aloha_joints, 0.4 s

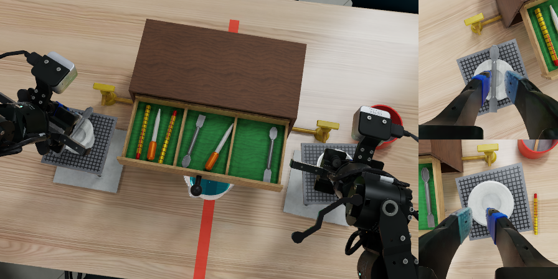R joints 2 33 -8 112 34 -25 -74, 295 -192 172, 49 5 -87, -7 -99 -10, 14. L joints -4 -47 4 104 -49 -10 68, 305 223 180, 46 -20 -86, -40 -92 0, 14. Camera 66 -31 899, 31 5 -95, 16 -99 0
[-0.063, -0.824, 0.074, 1.814, -0.850, -0.180, 1.188, 0.15, 0.031, 0.571, -0.148, 1.959, 0.589, -0.428, -1.286, 0.14]

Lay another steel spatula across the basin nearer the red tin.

[-0.063, -0.824, 0.074, 1.814, -0.850, -0.180, 1.188, 0.14, 0.296, 0.276, -0.568, 1.815, 0.162, -0.667, -1.424, 0.14]
